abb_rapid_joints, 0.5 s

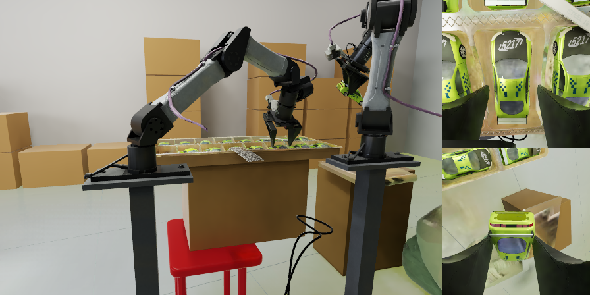R joints -35 72 74 -75 -32 -109, 249 -409 217, 50 29 -81, 86 -26 44, 50. L joints -66 144 126 -58 -26 -60, 255 -154 22, 49 -3 -87, -5 -100 1, 62. Camera -625 269 181, 96 -22 -18, -23 -97 0
T_ROB_R: MoveAbsJ [-34.8,72.0,73.6,-74.8,-31.8,-109.4], vmax, fine, tool0;
T_ROB_R: g_MoveTo 49.9;
T_ROB_L: MoveAbsJ [-66.2,143.7,125.9,-57.6,-26.0,-60.3], vmax, fine, tool0;
T_ROB_L: g_MoveTo 62.0;

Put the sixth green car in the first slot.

T_ROB_R: MoveAbsJ [-34.8,72.0,73.6,-74.8,-31.7,-109.4], vmax, fine, tool0;
T_ROB_R: g_MoveTo 34.2;
T_ROB_L: MoveAbsJ [-66.2,144.6,126.0,-57.7,-26.1,-60.0], vmax, fine, tool0;
